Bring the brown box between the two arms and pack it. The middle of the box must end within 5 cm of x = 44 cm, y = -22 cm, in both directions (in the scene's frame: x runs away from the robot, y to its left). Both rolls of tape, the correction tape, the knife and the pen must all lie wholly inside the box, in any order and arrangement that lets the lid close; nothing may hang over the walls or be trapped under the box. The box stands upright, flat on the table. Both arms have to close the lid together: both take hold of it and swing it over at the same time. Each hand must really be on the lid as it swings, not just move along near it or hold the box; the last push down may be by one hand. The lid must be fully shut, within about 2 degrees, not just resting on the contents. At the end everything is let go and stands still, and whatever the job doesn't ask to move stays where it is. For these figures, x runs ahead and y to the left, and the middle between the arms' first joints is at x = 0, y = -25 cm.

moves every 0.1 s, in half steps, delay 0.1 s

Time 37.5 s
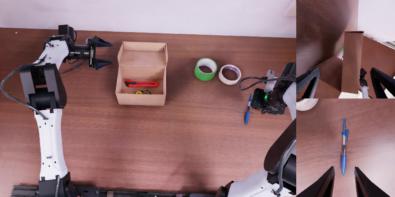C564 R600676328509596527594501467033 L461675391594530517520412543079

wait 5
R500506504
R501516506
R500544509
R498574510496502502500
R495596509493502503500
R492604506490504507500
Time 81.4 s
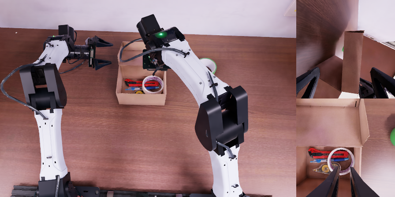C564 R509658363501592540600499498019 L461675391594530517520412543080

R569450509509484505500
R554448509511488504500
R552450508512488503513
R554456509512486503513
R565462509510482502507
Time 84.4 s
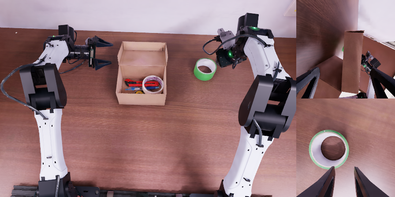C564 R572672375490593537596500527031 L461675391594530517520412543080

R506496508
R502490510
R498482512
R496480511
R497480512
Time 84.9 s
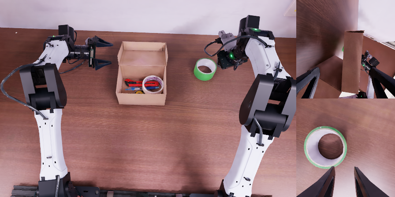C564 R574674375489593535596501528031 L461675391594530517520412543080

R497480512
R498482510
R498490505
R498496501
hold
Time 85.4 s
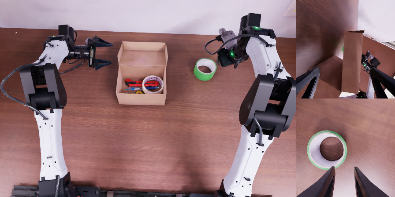C564 R573672376488592537596501529031 L461675391594530517520412543080

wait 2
R500506504
R499514507
R496536517
R494560527
R489578529
R488582527
R487560521
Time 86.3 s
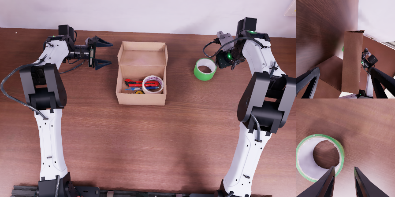C564 R574680380488592538596501529031 L461675391594530517520412543080

R486538517
R486520513
R489514509
R488512507
R487510506
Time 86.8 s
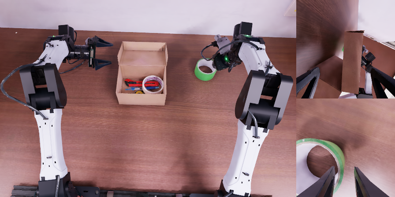C564 R574686382487592537596502528031 L461675391594530517520412543080

R487510506
R487510506
R490510502
R496506500
R500502500499502498468
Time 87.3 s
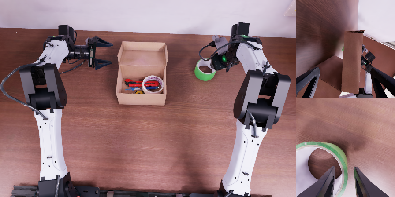C564 R572687383487592537596502529031 L461675391594530517520412543080

R504502498499502498468
R501502497499500498490
R500504496497500499491
R496464486502500499491
R490426478506500498491
R481392462
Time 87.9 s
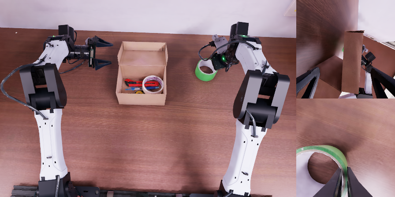C564 R572687382488592537596501528010 L461675391594530517520412543080

R471356454506500499491
R476364475513500501491
R474350474517500499491
R472350460513500501491
R450340456511496500491
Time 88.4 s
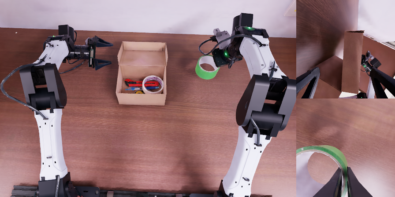C564 R567669374489593535596501528010 L461675391594530517520412543080

R457364477515496500491
R448354490522494499491
R439374489518492501491
R428382490518490501491
R419386494520486500491
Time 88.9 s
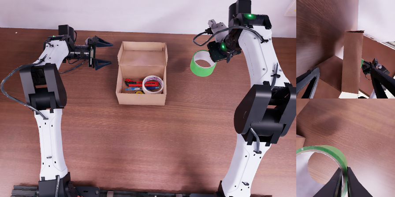C564 R556653370487593534594501533010 L461675391594530517520412543080

R440402493518490501491
R441424495513490501491
R436444493507490501491
R420458496503488501491
R439470500502490504491
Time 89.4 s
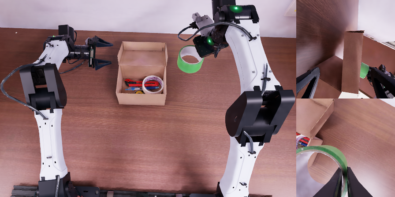C564 R541645368484592535591500542010 L461675391594530517520412543080

R439482500501490502491
R437484497501490502491
R421476495503488501491
R432472494503490503491
R435482496503490503491
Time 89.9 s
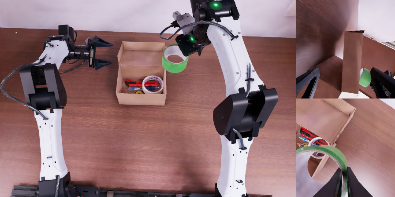C564 R526643368481593532587500550010 L461675391594530517520412543080

R433492496503490503491
R421498493501486502491
R434496494501488502491
R436500493503490503491
R437506495503490503491
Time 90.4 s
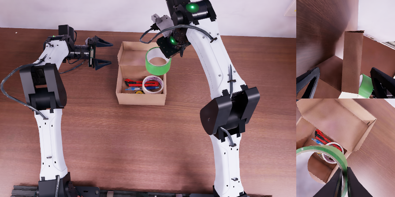C564 R513645367478593530582501557010 L461675391594530517520412543080

R425514493501488502491
R439518489498490501491
R446526491498492501491
R459520491498494501491
R465524489497494499491
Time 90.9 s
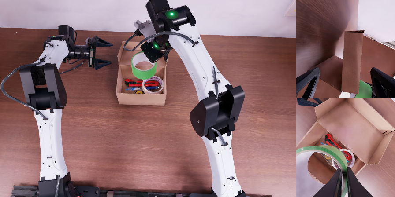C564 R500649366476592530578500563010 L461675391594530517520412543080

R468528488496494500491
R473530488495496498491
R480528489495496498491
R483522492
R486518493
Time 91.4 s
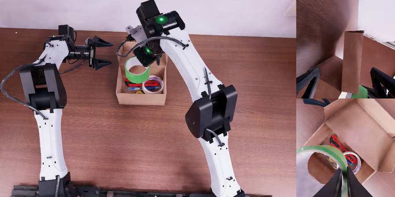C564 R494652364475593528576501565010 L461675391594530517520412543080

R487514495498498501491
R485514496501498502491
R483512496
R486508493501498502491
R489498494
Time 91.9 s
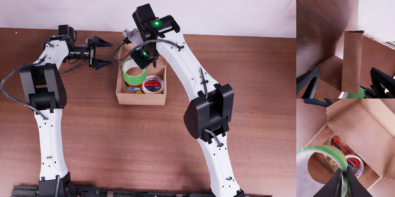C564 R491656365475592528575500566010 L461675391594530517520412543080

R497498493
R499488494
R499484494
R500484496
R500484496
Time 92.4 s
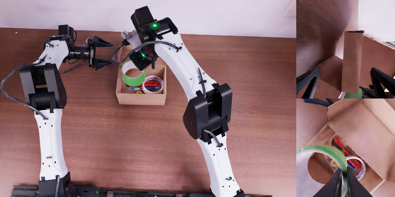C564 R491658365475593527575501566010 L461675391594530517520412543080

R500480496
R498480496
R498480496
R498480496
R499478498
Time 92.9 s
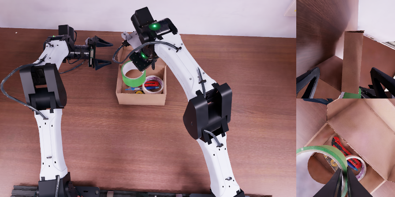C564 R491658364475593527575501566010 L461675391594530517520412543080

R497482499
R497490499
R498496501
hold
hold
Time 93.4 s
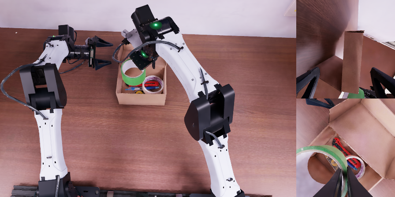C564 R491655364474592529575500566010 L461675391594530517520412543080

hold
R497510503
R494518507
R491508504503498503491
R488502497509498505491
R486532487
R485552480501498502491
R489576479495500498491
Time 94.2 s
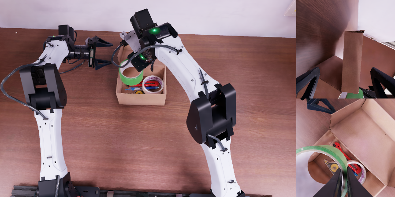C564 R488659365471589534574498567010 L461675391594530517520412543080

R497566482492500497491
R501570487491502495491
R499576494494502496491
R500582491491502495491
R503586488489500494491
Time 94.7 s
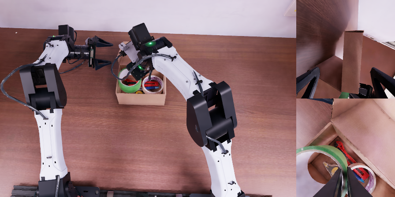C564 R486669363471590533574499567010 L461675391594530517520412543080

R504586489489500494491
R506576489488500492491
R506568489488500492491
R505562491489500494491
R505562491489500494491
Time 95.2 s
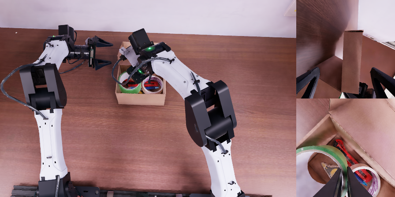C564 R486673363471590533574499568010 L461675391594530517520412543080

R505560491488500492491
R507560491488500492491
R505552491491500493491
R504528494494500496491
R501508497499500498514
R501498502500500500510
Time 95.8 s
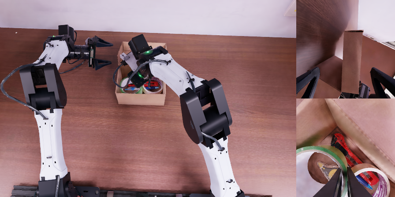C564 R487681361473592528574501568010 L461675391594530517520412543080

R499472507503500501507
R497446512508502503500
R501404513509502505500
R507368510508504508500
R524358511504512520500
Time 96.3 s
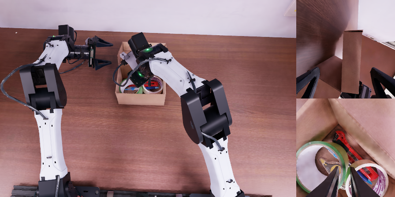C564 R488678360475594524574502567019 L461675391594530517520412543080

R544358516501522532500
R560384509493530538500
R571406508487536540500
R567422504483534542500
R561436491479532542500
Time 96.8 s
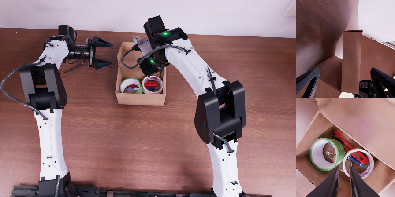C564 R498662361464591521583521552019 L461675391594530517520412543080

R556442493478532544500
R553442497480532544500
R550452509478532544540
R547464517477530543540
R543476523475530543540
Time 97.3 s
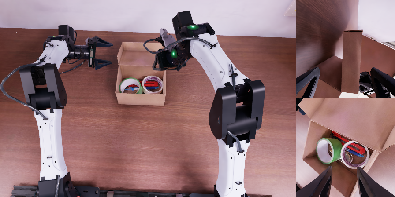C564 R508660361449585516584545530049 L461675391594530517520412543080

R540486531475530543522
R537500534473530544510
R535504535472528545500
R533504540473528544500
R530502544474528546500
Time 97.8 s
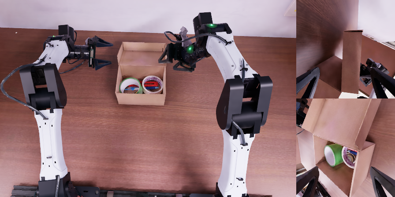C564 R517663367432572514573568501079 L461675391594530517520412543080

R527508547474526546500
R527512552474526546500
R526518554474526546500
R526522554474526546500
R522520551476524545500
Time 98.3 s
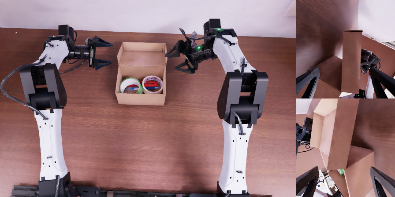C564 R521671376419556515552582475079 L461675391594530517520412543080

R520516546476520541500
R519508538480516535500
R516496528487512525500
R518488527491512524500
R520484531492512523500
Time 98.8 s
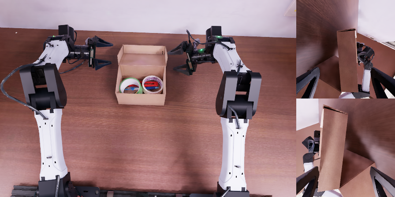C564 R522677382412544517534585460079 L461675391594530517520412543080

R521486532492512523500
R523490527492510521500
R521490519493508518500
R520480520496508517500
R521470524498508516500
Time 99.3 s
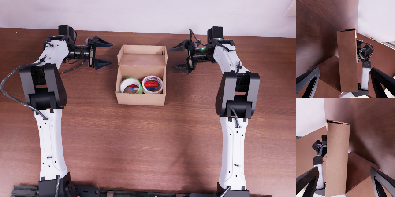C564 R523677386409536520524586455079 L461675391594530517520412543080

R520476515497506514500
R520482511498504510500
R519486509501504508500
R518488507502502506500
R519492505
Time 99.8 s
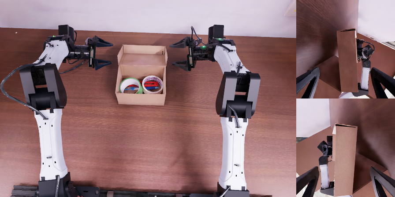C564 R523674389408533522519586454079 L461675391594530517520412543080

R520492502
R518492505
R511494504
R501496502
R496498502
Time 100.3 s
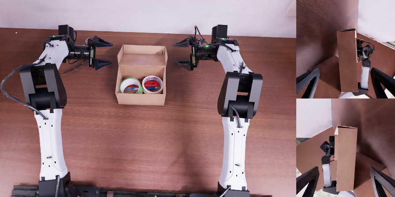C564 R526673389408531523517586453079 L461675391594530517520412543080

hold
hold
hold
hold
hold
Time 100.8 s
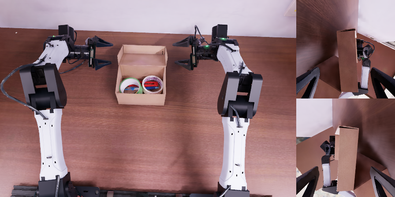C564 R526673389408530523517587454079 L461675391594530517520412543080

hold
R494502501 L508500499
R488504503496502500500 L515502500498498501500
R472512506492502501500 L536506498491498500500
R452520505486502502500 L553500497487498499500
R435530500478500501500 L573490497485498500500
R424542496472500501500 L578482499483498501500
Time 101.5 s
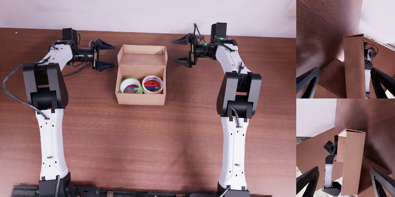C564 R522672391407529524516588455079 L466681392594530517520413545080

R440544498476502500500 L560476498483496501500
R460536498478504499500 L539476500487494501500
R481528497481504497480 L518476501492494501480
R492524497488504497480 L507476501494496502480
R493520499491504495463 L502474504499496503463
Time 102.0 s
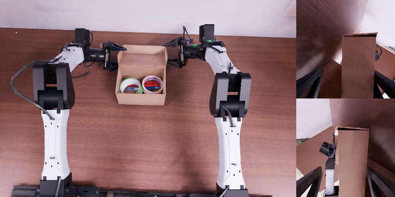C564 R514676391407529520515584448065 L475681392594531516519416551065

R493514499494502496472 L502474504501498502472
R493510499494502496487 L503482501499498503487
R491508500 L504492498
R491498500501500497500 L503488501503500503500
R494488501509498496500 L503484501510500502500
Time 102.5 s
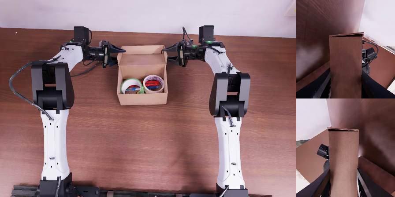C564 R515677391407531521516583447037 L474679392594531517519416551036

R494464501525494498506 L503474501524504500500
R492438501540490498500 L503464503538508501500
R492424497553486497500 L503454501548512501500
R492412492561482495500 L504448500556516500500
R493406488566480497500 L505444496563518499500
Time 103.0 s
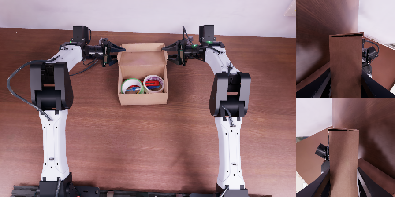C564 R515675392407529522519590461037 L474676393594530519521410537036

R493404488569480498500 L503442492566518497500
R492404482570480500500 L503442488566518496500
R492406477569480503500 L504444483564518496500
R493410473567480504500 L504446479563518495500
R491412469564482503500 L502450475561518495500
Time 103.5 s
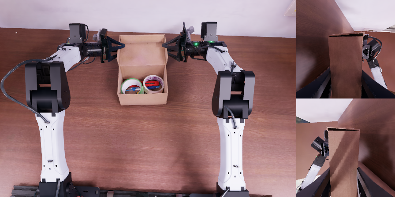C564 R514667392406523525523597498037 L474668393595523523523403500036

R491414465563482503500 L503454471559518496500
R491416460563482503500 L503456466559516496500
R490418456563482503500 L503458462559516496500
R491422454560484502500 L502464460558516497500
R489426450558484503500 L501468458556516498500
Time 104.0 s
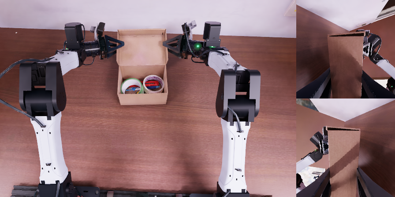C564 R514661390405516528524591532036 L474661391595515526523409467036

R490430448557484501500 L502472455555516500500
R491434443555484500500 L502476454555516502500
R490436441556484498500 L501480452556514504500
R489442439555484496500 L500484450554514505500
R489444439556484493500 L500488450555514507500
